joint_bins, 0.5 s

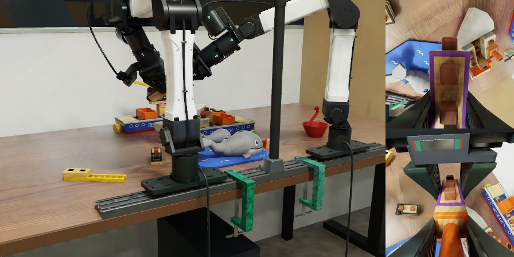R joints 52 89 68 -13 0 -23, 286 120 241, 51 64 -57, 86 -38 34, 31. L joints -2 93 83 -71 30 -66, 318 164 210, 13 -50 -86, 86 -37 35, 32. Camera -784 651 379, 86 -46 -24, -47 -88 0

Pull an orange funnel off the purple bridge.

129 123 128 128 125 126 52 133 131 125 134 108 130 51
